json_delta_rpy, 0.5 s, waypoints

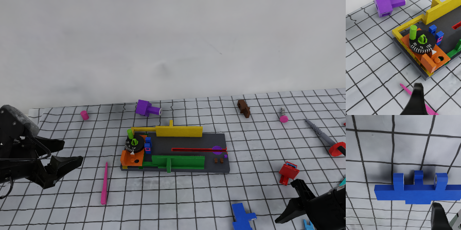R 152 -180 89, -5 50 -87, -99 -11 0, 31. L 276 273 206, 60 -50 -63, -63 -77 1, 61. Camera 24 39 577, 69 2 -72, -1 -100 -4

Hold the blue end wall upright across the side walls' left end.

{"right": {"position": {"x": -1.3, "y": 25.9, "z": -43.5}, "rotation": {"roll": -0.1, "pitch": -0.2, "yaw": -0.2}, "grip": 0.30}, "left": {"position": {"x": 0.2, "y": 0.4, "z": 0.8}, "rotation": {"roll": 0.1, "pitch": -0.4, "yaw": 0.0}, "grip": 0.60}}
